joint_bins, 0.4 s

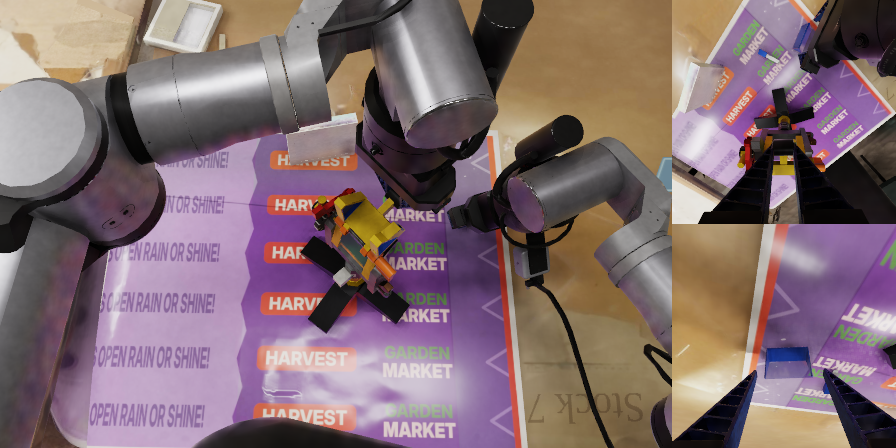R joints -65 -41 60 -65 -69 62 98, 509 -161 48, 17 10 -98, -49 87 1, 77. L joints -102 28 -69 -68 91 91 61, 423 -21 254, 7 -5 -100, -58 -81 0, 24. Camera 153 -4 862, 34 7 -94, 21 -98 0

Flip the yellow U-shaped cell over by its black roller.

128 128 128 128 128 128 128 191 125 122 116 141 135 120 135 0
